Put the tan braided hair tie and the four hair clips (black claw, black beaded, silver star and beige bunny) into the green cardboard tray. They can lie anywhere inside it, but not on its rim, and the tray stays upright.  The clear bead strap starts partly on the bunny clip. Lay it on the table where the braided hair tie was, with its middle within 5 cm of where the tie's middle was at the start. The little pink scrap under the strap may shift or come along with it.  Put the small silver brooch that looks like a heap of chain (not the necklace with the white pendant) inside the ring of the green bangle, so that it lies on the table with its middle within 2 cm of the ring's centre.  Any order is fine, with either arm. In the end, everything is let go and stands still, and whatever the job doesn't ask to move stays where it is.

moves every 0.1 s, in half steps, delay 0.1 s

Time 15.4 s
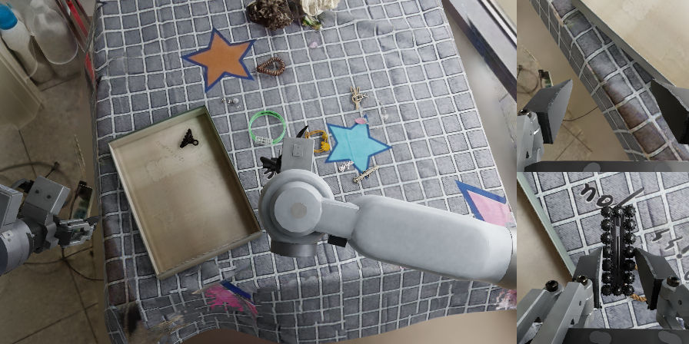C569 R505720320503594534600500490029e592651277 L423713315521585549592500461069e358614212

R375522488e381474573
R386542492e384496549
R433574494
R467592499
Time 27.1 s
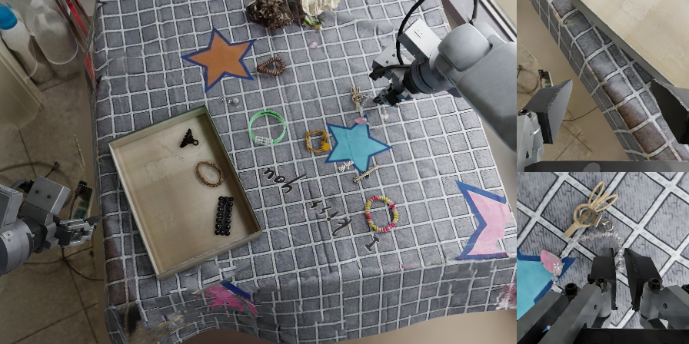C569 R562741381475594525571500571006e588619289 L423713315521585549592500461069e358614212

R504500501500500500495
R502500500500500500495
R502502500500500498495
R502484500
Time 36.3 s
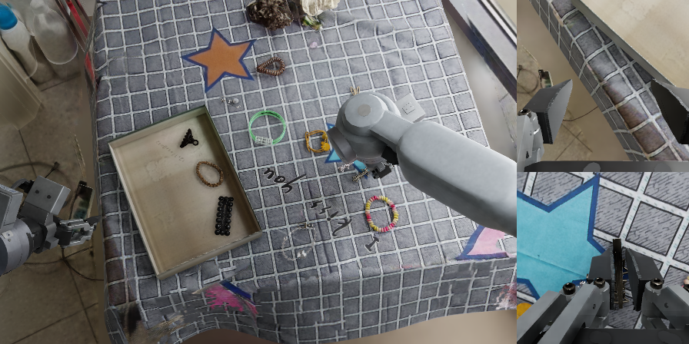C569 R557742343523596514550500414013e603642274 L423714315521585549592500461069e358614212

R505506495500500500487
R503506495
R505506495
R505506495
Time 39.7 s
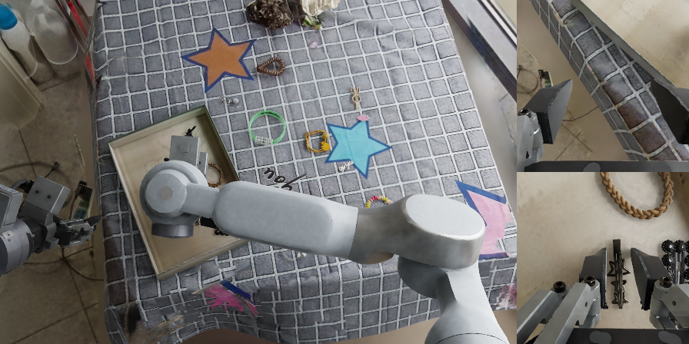C569 R470740325501597526600501492025e559661284 L423714315521585549592500461069e358614212

R532430514502512500505
R560428514502526500505
R599454524500534500500e570456510
R618482528500534500500e585460498
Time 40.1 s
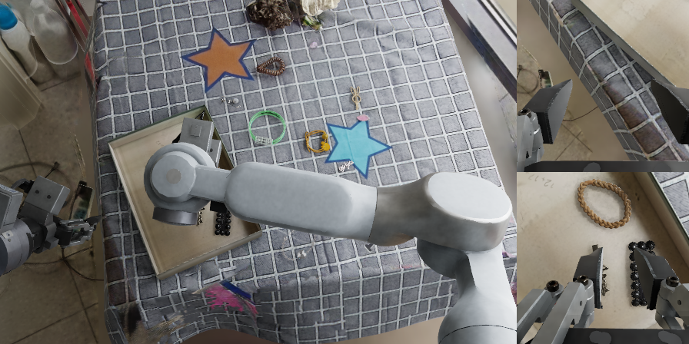C569 R479727328504596526597502477029e566653287 L423714315521585549592500461069e358614212

R638500532502540498500
R632502525500540500500
R630498525498542500500
R635500526498544500500e577470477
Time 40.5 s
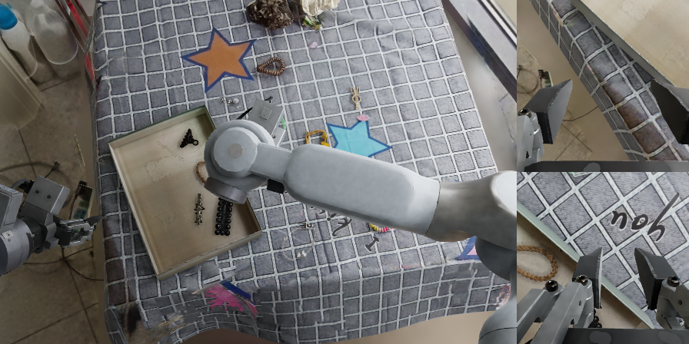C569 R507727335512596523587501450029e582648284 L423714315521585549592500461069e358614212

R633498529500542500500e573468476
R637500530500542498500
R622510525500542498500
R609516524500540500500
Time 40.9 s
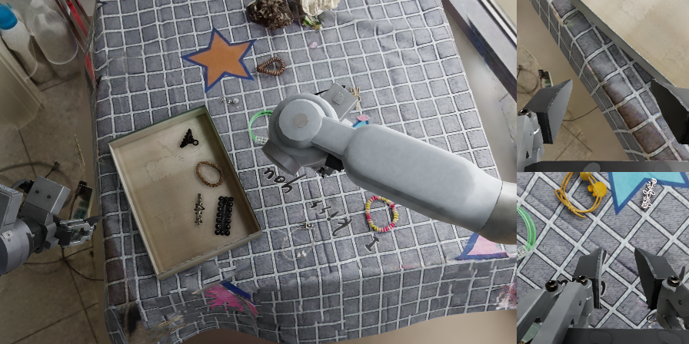C569 R533727341519596519568501427029e594644280 L423714315521585549592500461069e358614212

R568534512498536500500e517490492
R536546505498534500500e495494507
R513530501500518498500
R504512499
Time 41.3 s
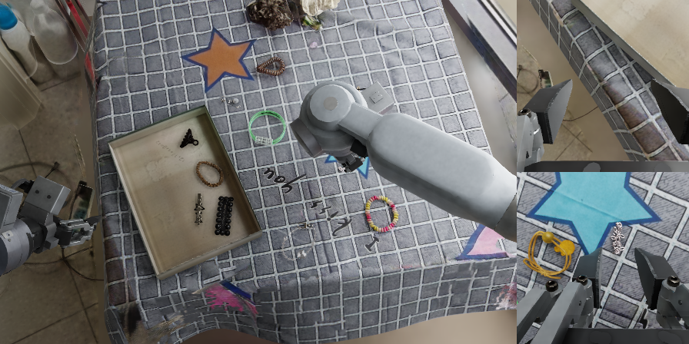C569 R542733343522597514552501414029e597643278 L423714315521585549592500461069e358614212

hold
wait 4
R509520504
R517540511
R517546504
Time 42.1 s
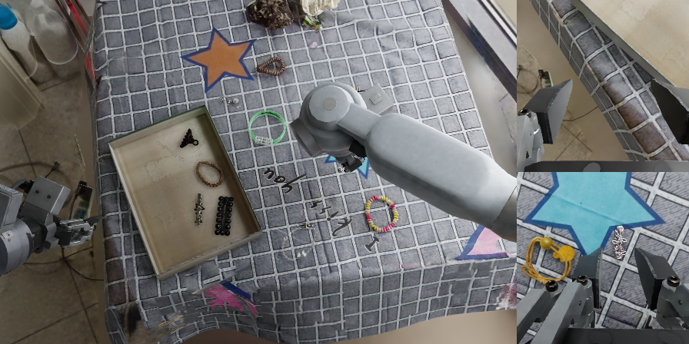C569 R543737345522597515551502414029e596644278 L423713315521585549592500461069e358614212

R508538500
R502522500e495496505
R500512500e497490507
R502508500500500500470
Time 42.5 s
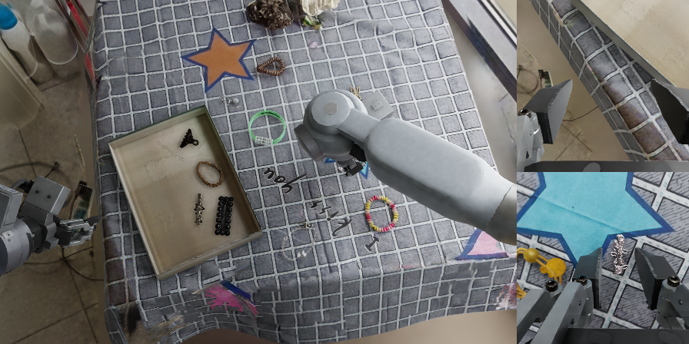C569 R544742345522597514551501414030e596646278 L423713315521585549592500461069e358614212

R502510498500500500470
R503510495498500500480
R503508495498500498488
R503508495498500498488
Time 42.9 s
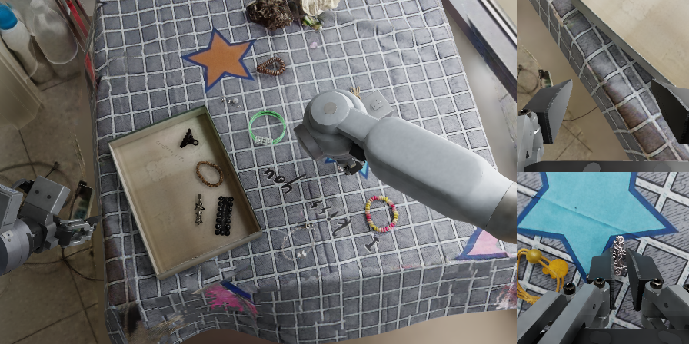C569 R544742345522597515551502414013e595645278 L423713315521585549592500461069e358614212

R503508495500500500488
R503508493
R503508493
R505508493
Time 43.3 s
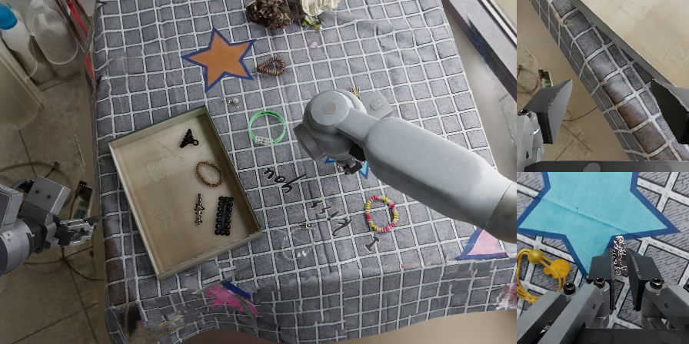C569 R544742346521596515551502414013e596645278 L423713315521585549592500461069e358614212

R505508493
R503484493
R503460493
R485426507498486498490
R466404522500472500490
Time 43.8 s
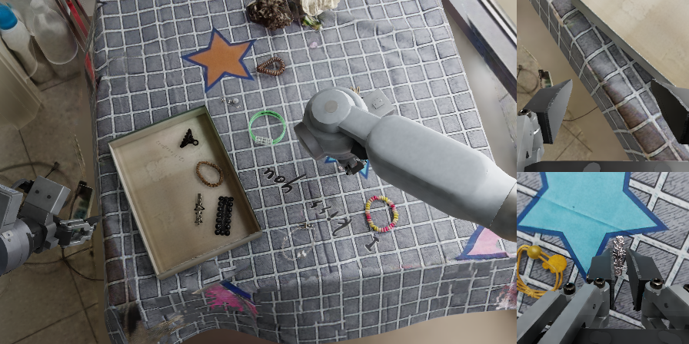C569 R543735345522597514554500416013e595642280 L423713315521585549592500461069e358614212

R425424543502462502490
R397456553502460502490
R382484558500458500490
R389494563500458500490
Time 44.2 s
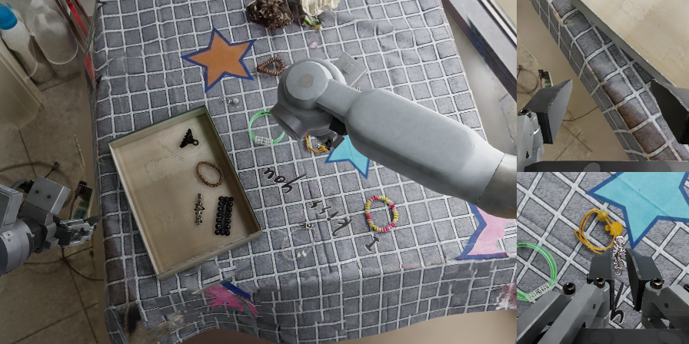C569 R524725354516597520576501435013e586637287 L423713315521585549592500461069e358614212

R396518559500458500490
R404538557500460498490
R442566537500466498490e436536508
R475582518500468498490e468546493
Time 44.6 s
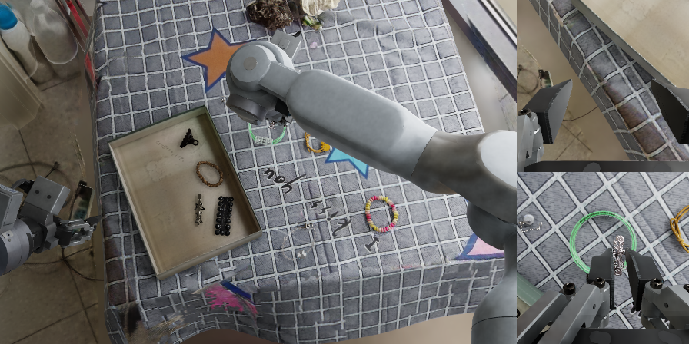C569 R503731365509596525592502461013e571639292 L423713315521585549592500461069e358614212

R502574502498484498490
R500548498
R500522500
R502508500
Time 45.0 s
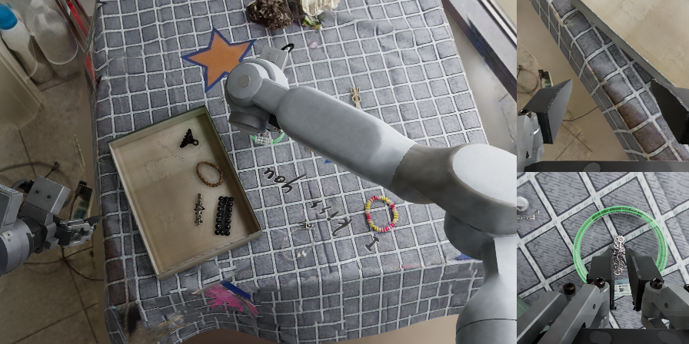C569 R504742365508597525595501467013e567644291 L423713315521585549592500461069e358614212

hold
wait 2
R500498500500500500514
R500496500500500500513
R502474502500500500511
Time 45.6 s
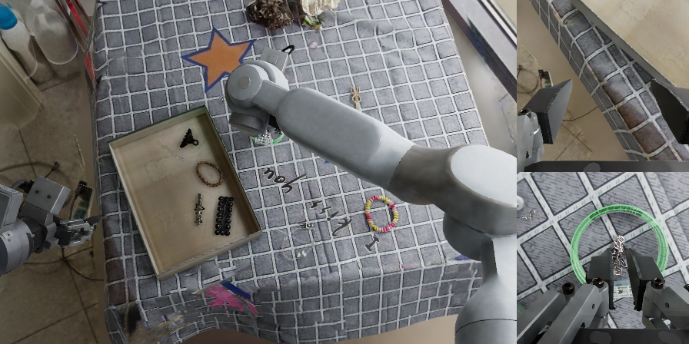C569 R504742365508597525594501467022e568644291 L423713315521585549592500461069e358614212

R506450501
R537432512504492499511
R570428520506484499511
R608448528508482500508
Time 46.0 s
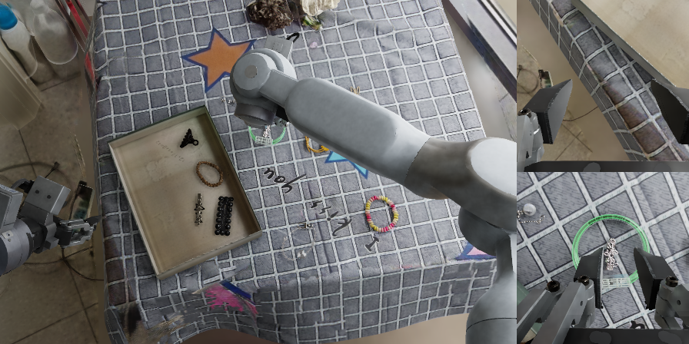C569 R510731366507596527596500473034e576639290 L423713315521585549592500461069e358614212

R622468533510478500500
R633492531510478498500
R631502529508478498500e586488453
R620514523508478498500e570492456
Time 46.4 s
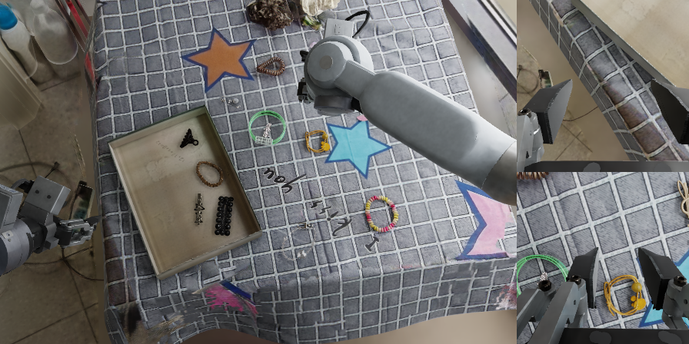C569 R535727374502594535599501490036e593634284 L423713315521585549592500461069e358614212

R609522522508478498500
R576534512506480499500
R551538508506484499500
R520528500502492500500e506486499
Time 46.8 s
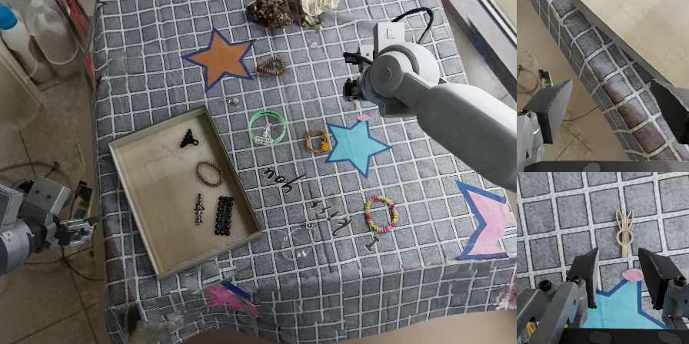C569 R550732378497591540600501506036e602632278 L423713315521585549592500461069e358614212

R511514494e501482504
R505498503
hold
hold
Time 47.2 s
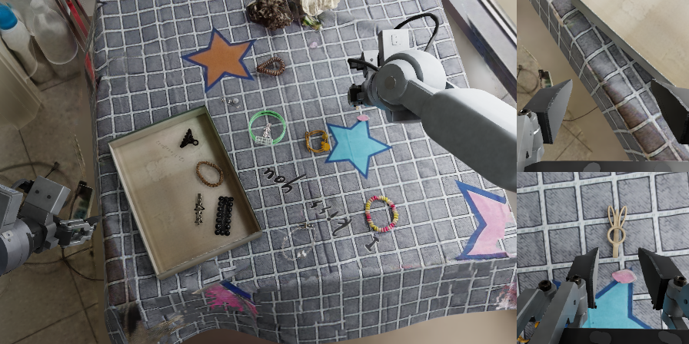C569 R551734377497592540600501506036e603631278 L423713315521585549592500461069e358614212

hold
hold
R501510512
R500522527500502500500
R501532524500504498500
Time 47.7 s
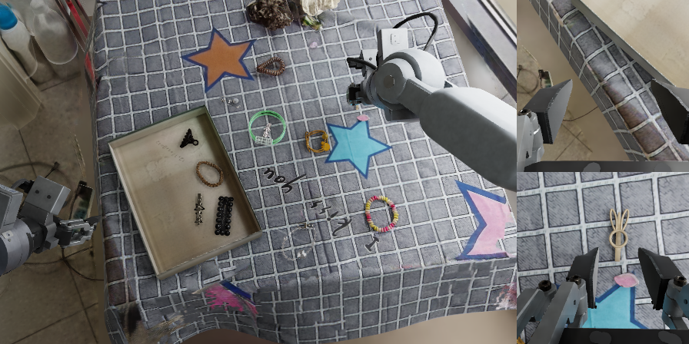C569 R551735380496592540600501505036e601631279 L423713315521585549592500461069e358614212

R503538514e472496520
R503532505e481486516
R509522502
R507510503502502500464
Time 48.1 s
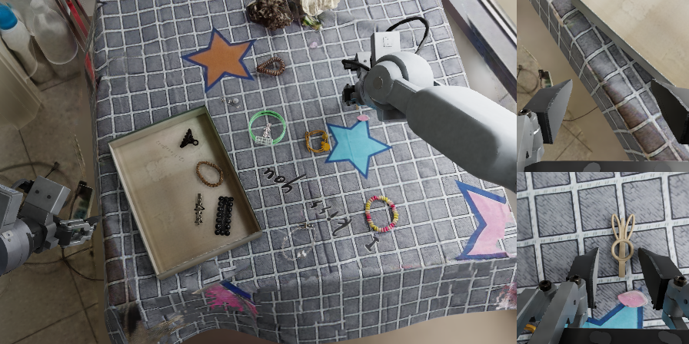C569 R551741382498592540600501504036e596632282 L423713315521585549592500461069e358614212

R502504502500502500464
R500502498500500500476e493484508
R500502498500500500483e493484508
R502502498500498498483
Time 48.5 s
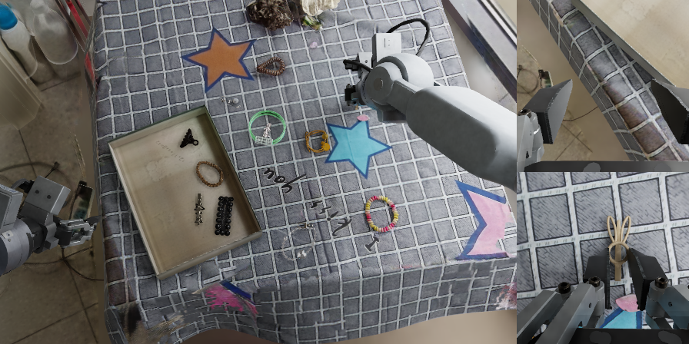C569 R551742382498591540600501503018e596631283 L423713315521585549592500461069e358614212

R500502498500498498483
hold
hold
hold
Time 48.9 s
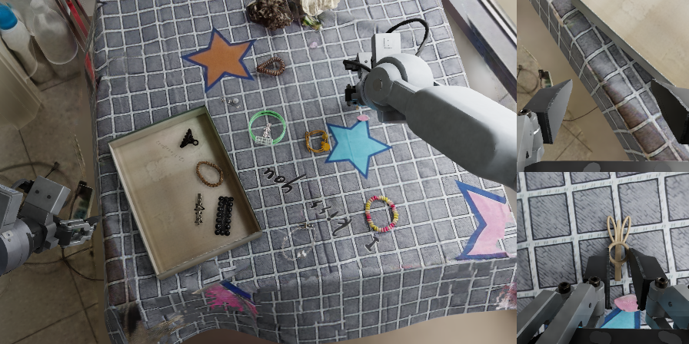C569 R551742382498591540600501504018e596630283 L423713315521585549592500461069e358614212

hold
hold
hold
R498476498
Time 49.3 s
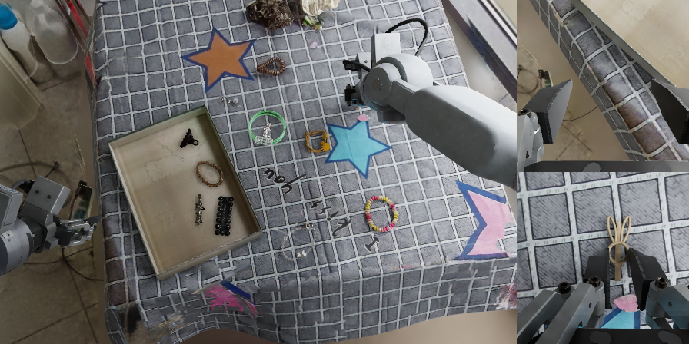C569 R551742382498591540600500504018e596629283 L423713315521585549592500461069e358614212

R495450497
R466424487
R437412473502496502490
R391438452501490504490e497464507
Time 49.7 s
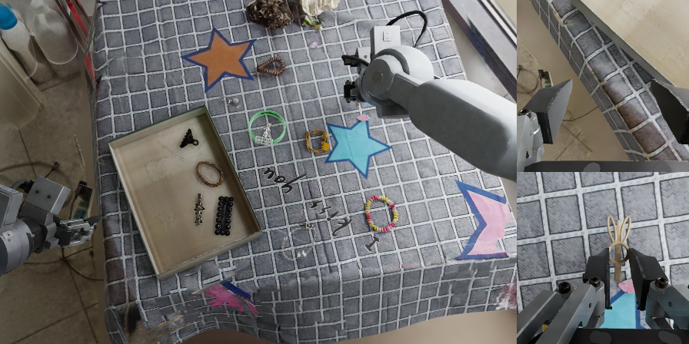C569 R545731378498592539600500504018e597625283 L423713315521585549592500461069e358614212

R379464442502492502490e483480514
R371486434500490500490
R364494429500488500490
R367494434500490502490
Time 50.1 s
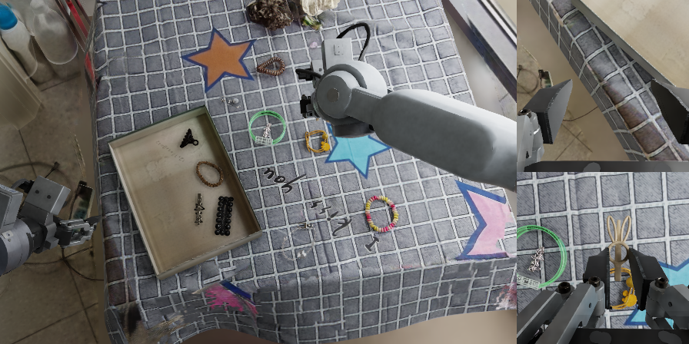C569 R522727365496592540600500510018e593623286 L423713315521585549592500461069e358614212

R367494432500490502490
R372494436500490502490e449546519
R369494434500490502490e444558516
R367496432500492502490
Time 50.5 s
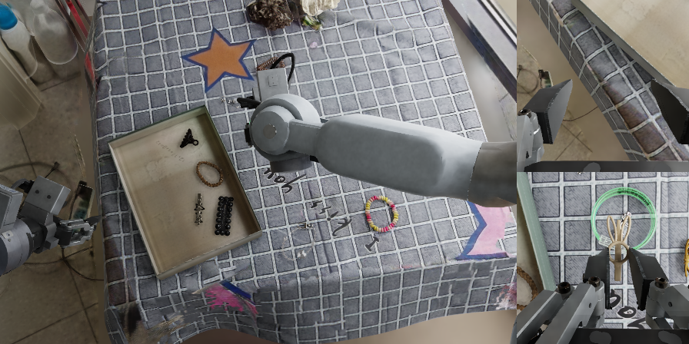C569 R497727351494592539599500516018e581629291 L423713315521585549592500461069e358614212

R365492435502492502490
R370504436500492502490e418560509
R376516439500492502490e416574500
R404544451498494502490
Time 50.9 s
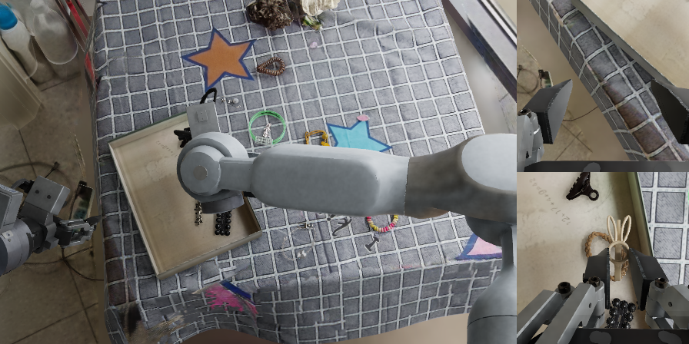C569 R471729338491592539597500522018e567640292 L423713315521585549592500461069e358614212

R429562466500496502490
R473562489
R490552492
R500520508
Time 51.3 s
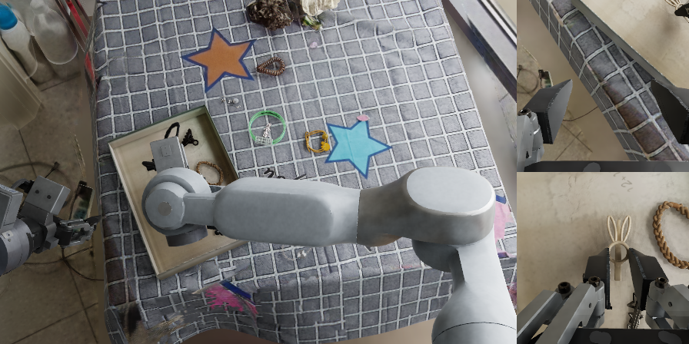C569 R461740333490591539597500525018e558653289 L423713315521585549592500461069e358614212

R501506504
R503498505
R503498505
R503498505
R503498503
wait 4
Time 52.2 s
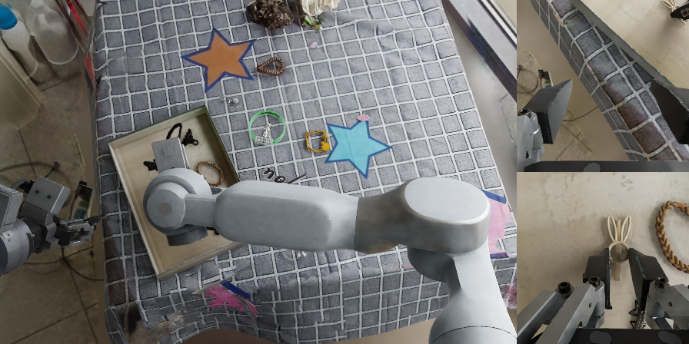C569 R462741333490592539597501524018e558656287 L423713315521585549592500461069e358614212

hold
R500498500500500500514
R500496500500500500513
R498474500500500500511
R500454500
R498418500
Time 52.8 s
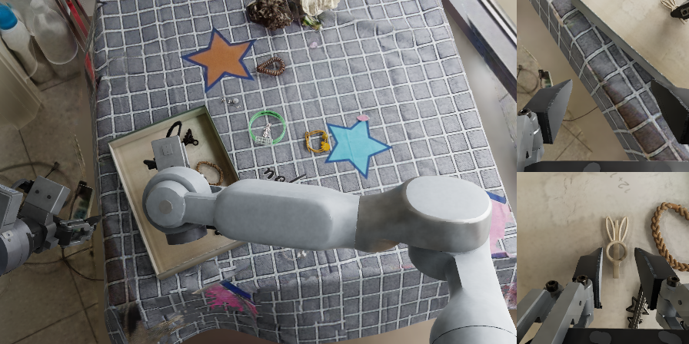C569 R462736333490592539597500524029e559654288 L423713315521585549592500461069e358614212

R502398498
R513392493502498502539
R526400488505498503539
R537438482505498503529
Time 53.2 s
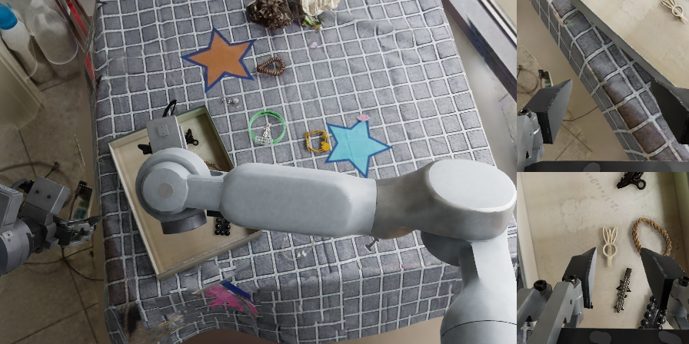C569 R466717332490591540597500524059e564647291 L423713315521585549592500461069e358614212

R538468477505498503510e550454506
R525492482e530462506
R509496496
R499502496
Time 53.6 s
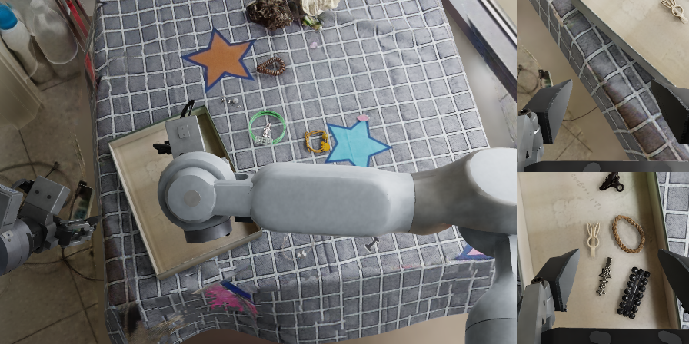C569 R471713330489590542597501524068e571641291 L423713315521585549592500461069e358614212

R499502496
R499502496
hold
hold
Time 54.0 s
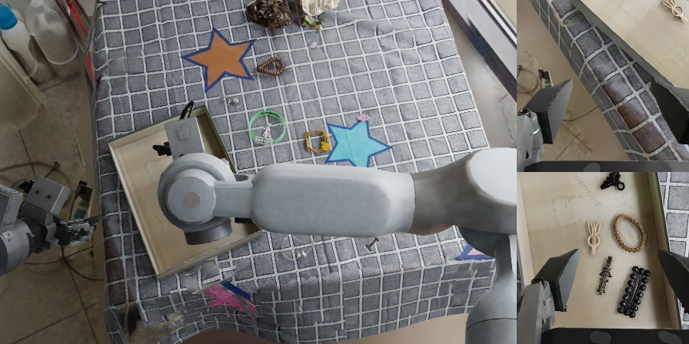C569 R471713330489590542597501524068e571641291 L423713315521585549592500461069e358614212

hold
hold
hold
hold
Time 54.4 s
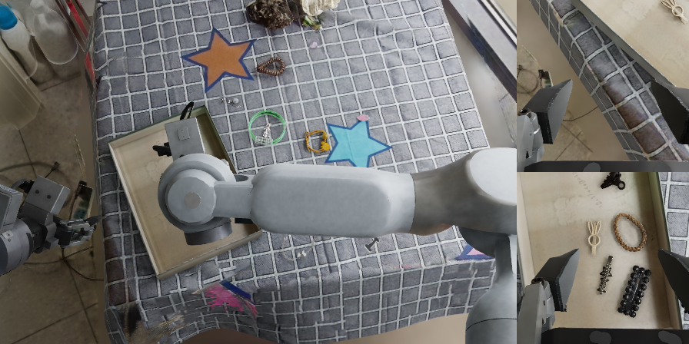C569 R471713329489590542597501524068e571641291 L423713315521585549592500461069e358614212

hold
hold
hold
hold
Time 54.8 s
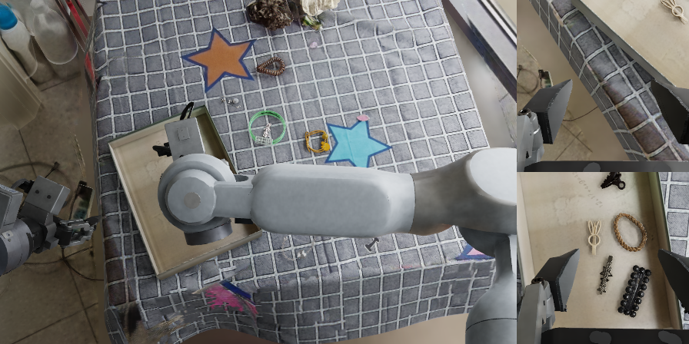C569 R471713329489590542597501524068e571641291 L423713315521585549592500461069e358614212

done
